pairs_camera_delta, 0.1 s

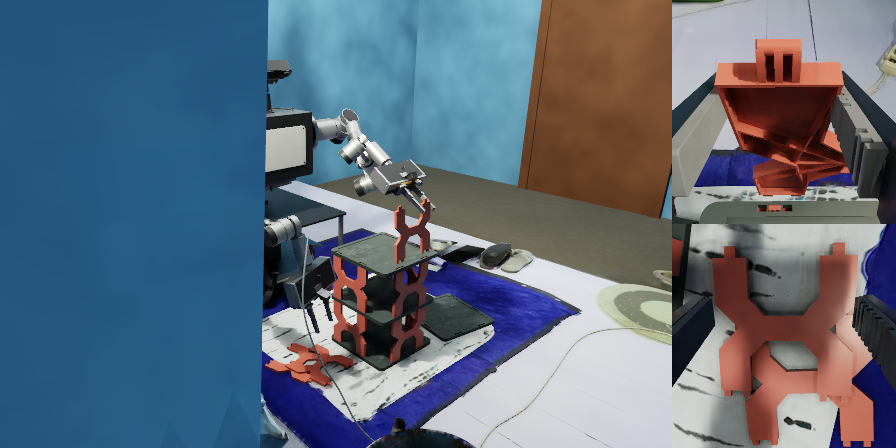R -36 284 1425, 25 92 31, -59 40 -70, 56. L 261 -47 1439, 56 71 -43, -76 22 -61, 36. Camera 938, 0 -94 -34

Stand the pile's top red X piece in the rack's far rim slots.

R: grip=+1 | L: position x=+0 y=+3 z=+3 rotation rx=-0.1 ry=+0.1 rz=+0.1 grip=-36
